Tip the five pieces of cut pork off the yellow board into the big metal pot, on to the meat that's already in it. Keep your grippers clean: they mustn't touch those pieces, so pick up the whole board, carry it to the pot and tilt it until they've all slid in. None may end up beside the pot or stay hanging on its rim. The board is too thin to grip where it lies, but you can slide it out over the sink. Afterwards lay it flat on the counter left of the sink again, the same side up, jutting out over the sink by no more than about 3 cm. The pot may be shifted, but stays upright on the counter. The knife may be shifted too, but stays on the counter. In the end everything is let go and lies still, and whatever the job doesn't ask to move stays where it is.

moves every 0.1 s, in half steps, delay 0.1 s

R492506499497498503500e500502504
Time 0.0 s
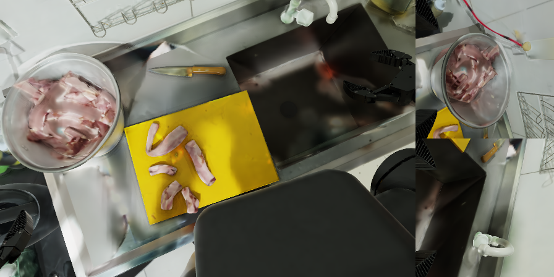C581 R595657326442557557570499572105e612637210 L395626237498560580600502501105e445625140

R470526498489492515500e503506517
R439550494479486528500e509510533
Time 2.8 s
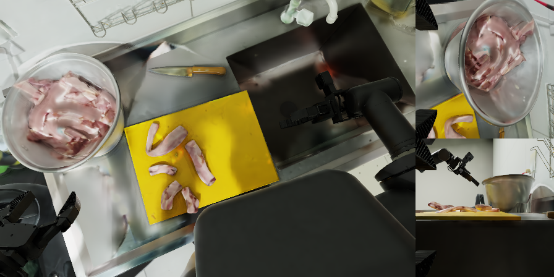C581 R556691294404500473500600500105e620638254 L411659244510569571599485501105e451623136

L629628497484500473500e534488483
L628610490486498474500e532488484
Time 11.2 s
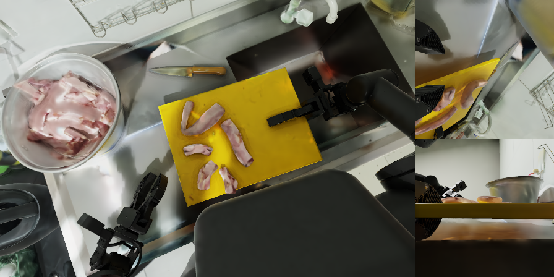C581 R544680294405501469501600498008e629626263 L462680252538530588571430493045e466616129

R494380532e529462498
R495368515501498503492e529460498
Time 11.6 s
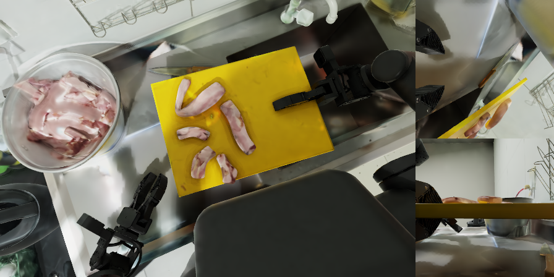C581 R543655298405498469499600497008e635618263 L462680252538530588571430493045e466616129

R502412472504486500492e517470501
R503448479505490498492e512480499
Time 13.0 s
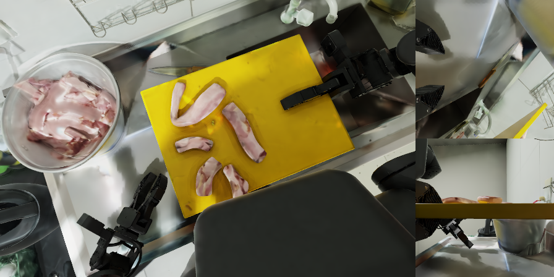C581 R542643293407500462500600500008e637615263 L462680252538530588571430494045e466616129

R431510482506502505492e486528498
R412506476506502507492e478534499
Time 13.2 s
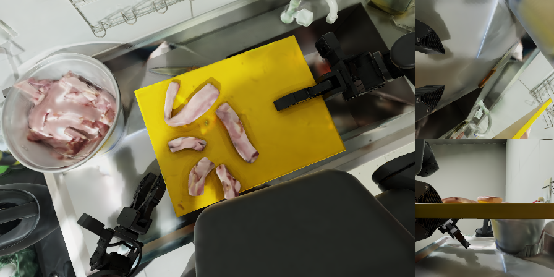C581 R536644292407500464499600502008e636617263 L462680252538530588571430494045e466616129

R393500474505502509492e472540503
R379490472502504510492e465546504
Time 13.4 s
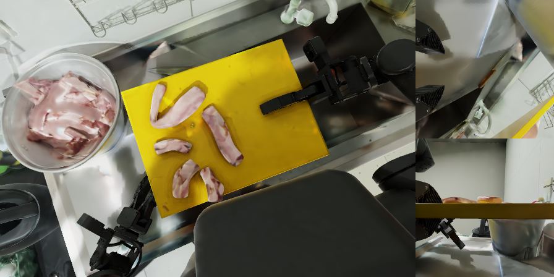C581 R525645290406498465497600504008e633621263 L462680252538530588571430494045e466616129

R371480466500504509492e461548504
R367470460497504507492e457548507
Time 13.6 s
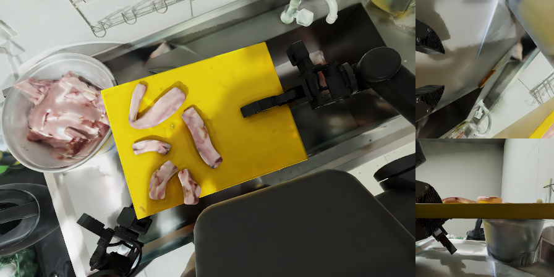C581 R512644288405497468495600505008e630625263 L462680252538530588571430494045e466616129

R367462453491502505492e452546509
R373456445486500502492e449544512
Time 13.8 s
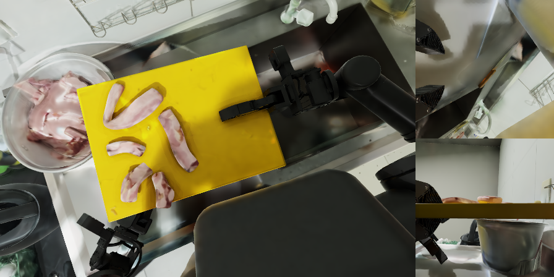C581 R499642285405495470495600501008e625630264 L462680252538530588571430494045e466616129

R383454434483496499492e449542512
R395454422483492494492e449538512
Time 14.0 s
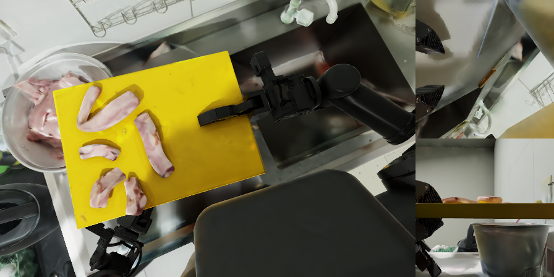C581 R487638280404495471496600494008e620634265 L462680252538530588571430494045e466616129

R410456413484488493492e449532512
R427460410484486493492e452528514
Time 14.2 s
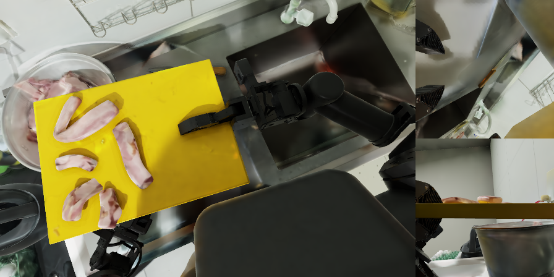C581 R478635273405497469501599487008e615637266 L462680252538530588571430494045e466616129

R443464413486484492492e457522512
R459472420491484491492e463518510
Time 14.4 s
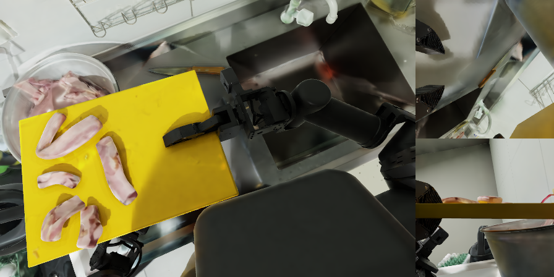C581 R472633265406499465506598481008e611640267 L462680252538530588571430494045e466616129

R472476435494486495492e473512507
R485480456496490498492e482508505
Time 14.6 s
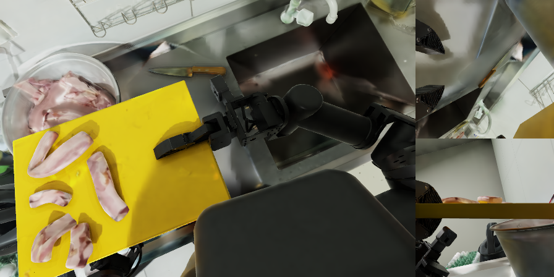C581 R469631260408501461510597478008e609641268 L462680252538530588571430494045e466616129

R494486475e490504502
R498490486
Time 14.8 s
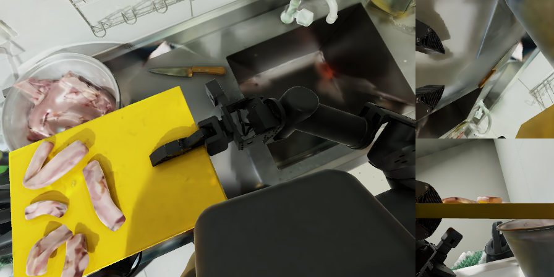C581 R468631258408501460511597477008e608641268 L462680252538530588571430494045e466616129

R499490488
R499490487
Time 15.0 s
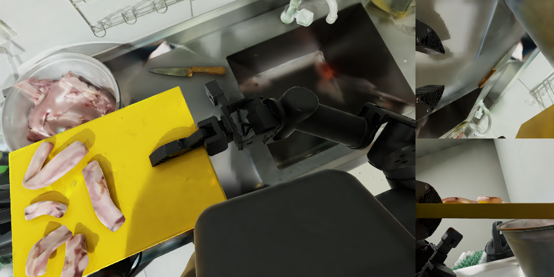C581 R468631258408501460511597477008e607641268 L462680252538530588571430494045e466616129

R499490487
R499490488
R500494491
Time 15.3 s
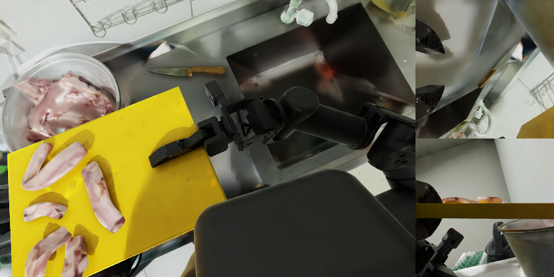C581 R468630257409500459511597477008e607641268 L462680252538530588571430494045e466616129

R500498496
R500498496
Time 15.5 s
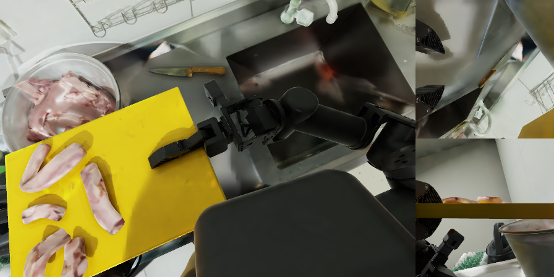C581 R468630257409500459510597478008e607642268 L462680252538530588571430494045e466616129

hold
hold
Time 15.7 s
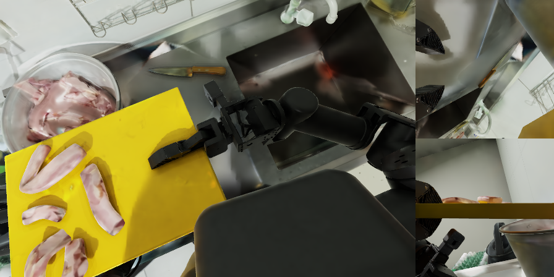C581 R468629256409500459510597478008e607642268 L462680252538530588571430494045e466616129

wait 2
R498492504491500496492
R497484507482500492492
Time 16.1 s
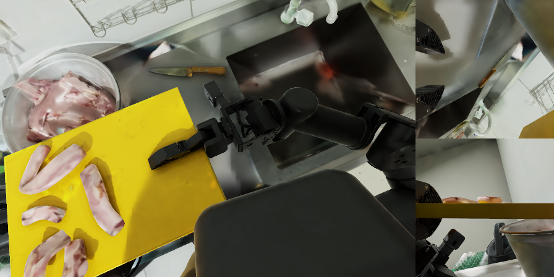C581 R468629256409501459512596476008e607642268 L462680252538530588571430494045e466616129

R495480511479502493492
R496482509481500494492
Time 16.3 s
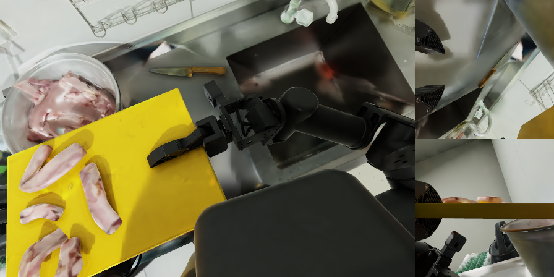C581 R467627258409500459514594468008e607642269 L462680252538530588571430494045e466616129

R496486509484500493492
R496486509485500493492
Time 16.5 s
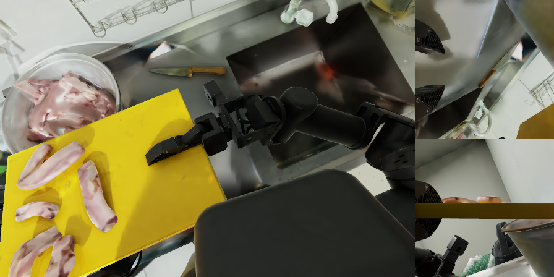C581 R467626259409500459517591463008e606642269 L462680252538530588571430494045e466616129

R496486509486500496492
R497486507488500497492
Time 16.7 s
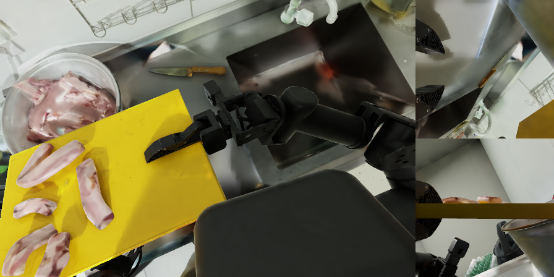C581 R466625259409500459519589458008e606642269 L462680252538530588571430494045e466616129

R498488505493500497492
R499490506495500498492
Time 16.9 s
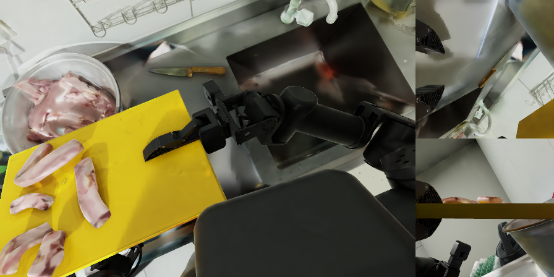C581 R466624260409500459520587455008e605642269 L462680252538530588571430494045e466616129

R499490506495500498492
R499490506495500498492
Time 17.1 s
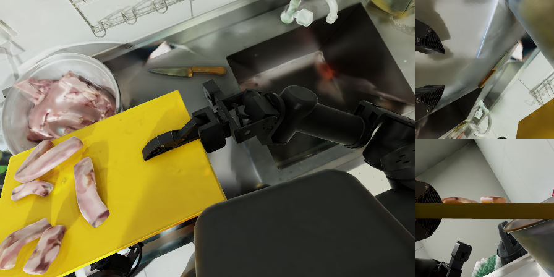C581 R466623260409500459521586453008e605642269 L462680252538530588571430494045e466616129

R499490506e491510487
R499488506496500498492e490512484
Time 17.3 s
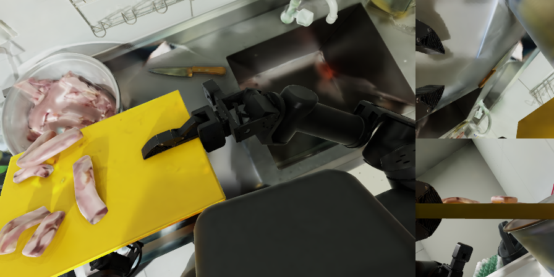C581 R466622261409501459522585452008e604643269 L462680252538530588571430494045e466616129

R499488508494500499492
R499494506495500498492
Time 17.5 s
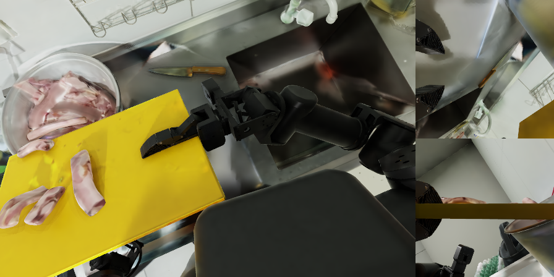C581 R466620261409499459521584450008e603644268 L462680252538530588571430494045e466616129

R499502508495500496492
R500500509495502496492
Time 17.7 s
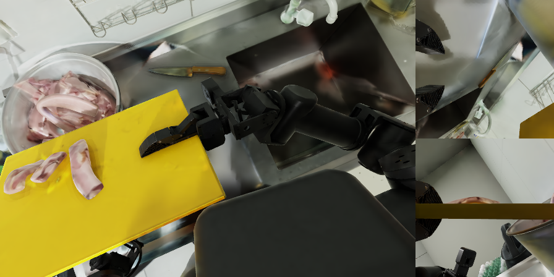C581 R465620261409499459523583448008e603644268 L462680252538530588571430494045e466616129

R499496508495500496492e489512482
R499498508495500496492e486516478
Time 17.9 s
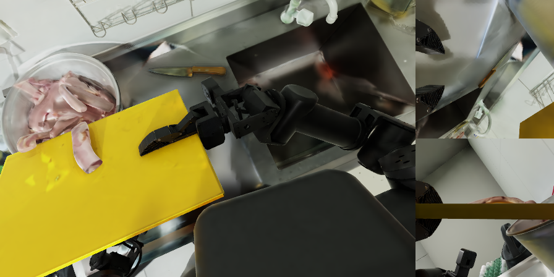C581 R465619262409499459523582447008e602645267 L462680252538530588571430494045e466616129

R499500508493502497492
R500504511494502495492
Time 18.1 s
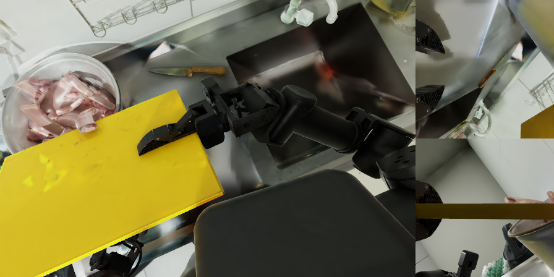C581 R465617263409498460523580445008e601646265 L462680252538530588571430494045e466616129

R499506506496500494492
R499502506495500496492e485514480
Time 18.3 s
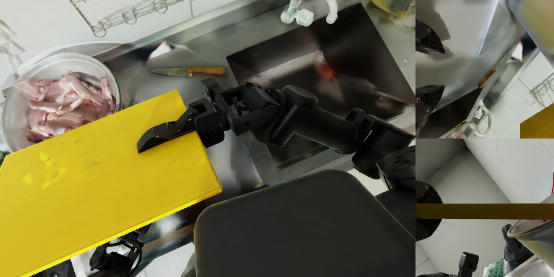C581 R465617263409499460524579443008e600646265 L462680252538530588571430494045e466616129

R499504506e485512480
R500506504
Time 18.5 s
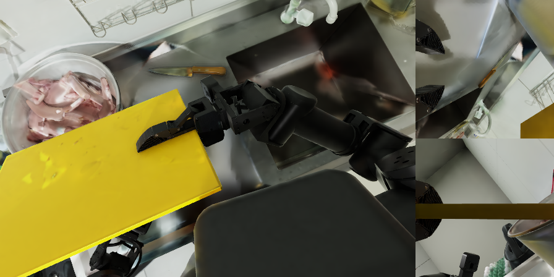C581 R464616263409498459524578442008e599647263 L462680252538530588571430494045e466616129

R502512505
R501512503
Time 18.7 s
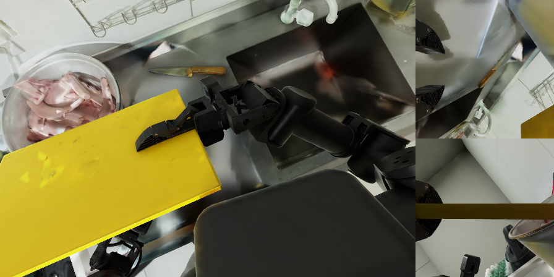C581 R465616263409498460524578442008e599648263 L462680252538530588571430494045e466616129

R501512503
R501512503
R501512503
R501510503
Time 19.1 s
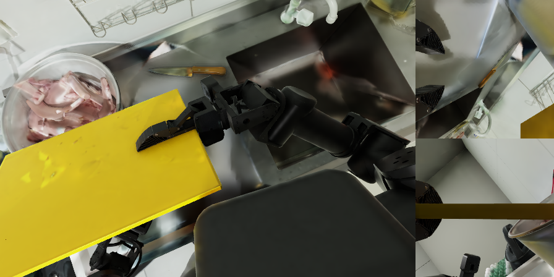C581 R465617264409499460524578442008e599647263 L462680252538530588571430494045e466616129

R502506501
hold
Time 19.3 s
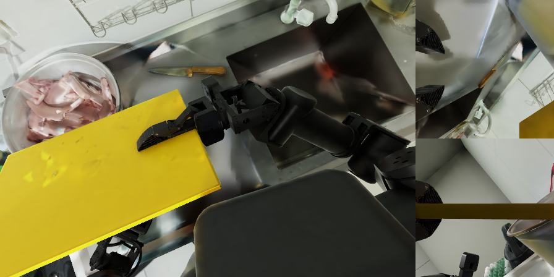C581 R465618264409499460525577442008e599647263 L462680252538530588571430494045e466616129

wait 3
R501500503502500501492e502498505
R503502512509504504492e511492514
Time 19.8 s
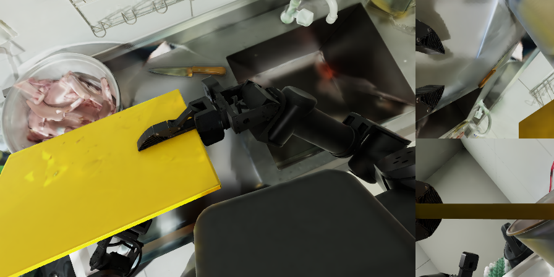C581 R465618264409499459525578442008e600647263 L462680252538530588571430494045e466616129

R506506527516508507492e523482526
R512510532525510509492e535472535
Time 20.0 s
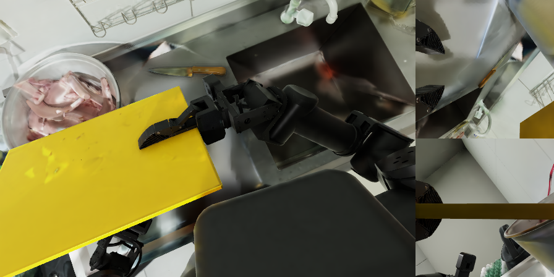C581 R466618266407499462521582446008e602645265 L462680252538530588571430494045e466616129

R520512533530510511492e544462539
R529512533533506515492e550452545
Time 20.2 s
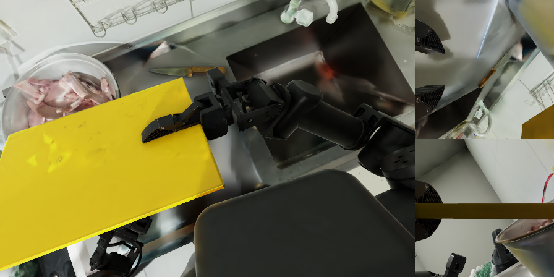C581 R467619270406499466515588455008e606642269 L462680252538530588571430494045e466616129

R540512527536502516492e554444546
R552514521537498515492e555436544
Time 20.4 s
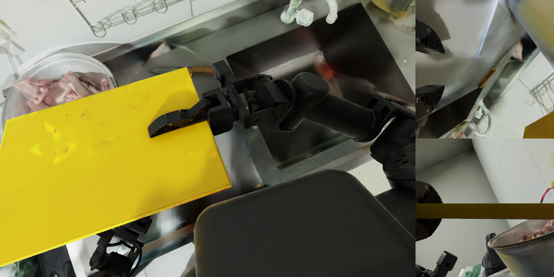C581 R472620273406497467509594467008e612636273 L462680252538530588571430494045e466616129

R561516515534494513492e556430541
R568518509530490511492e552426535
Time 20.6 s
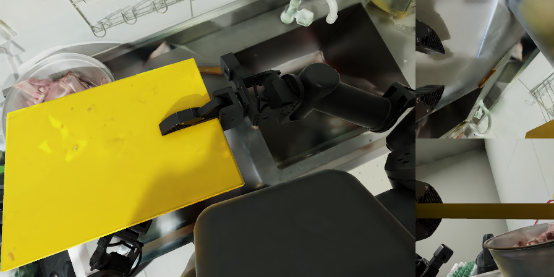C581 R478621273407496464504598480008e617629277 L462680252538530588571430494045e466616129

R574520507526488510492e549426529
R576518506522488505492e543428522
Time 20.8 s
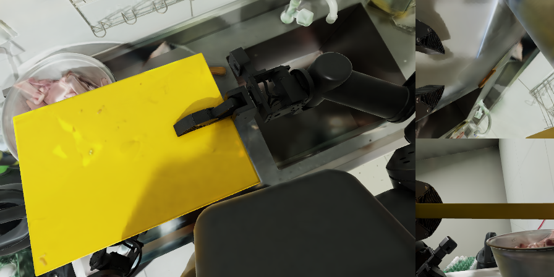C581 R486623273409496458500599490008e622622280 L462680252538530588571430494045e466616129

R574516507514488502492e537434515
R565512507511490500492e530444511
